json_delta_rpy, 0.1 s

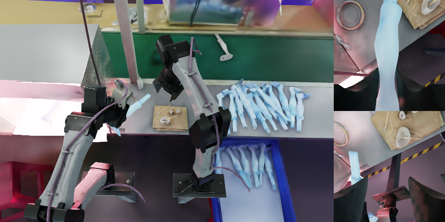R 313 -39 223, 19 2 -98, -56 -82 -13, 62. L 225 134 181, 58 -38 -72, -57 -82 -3, 25. Camera -128 -36 885, 48 -1 -88, 2 -100 2

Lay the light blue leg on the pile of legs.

{"right": {"position": {"x": 2.4, "y": 12.2, "z": -4.5}, "rotation": {"roll": 0.7, "pitch": 1.0, "yaw": -2.3}, "grip": 0.69}, "left": {"position": {"x": 16.6, "y": -10.0, "z": -3.7}, "rotation": {"roll": -1.1, "pitch": -1.8, "yaw": -2.0}, "grip": 0.00}}
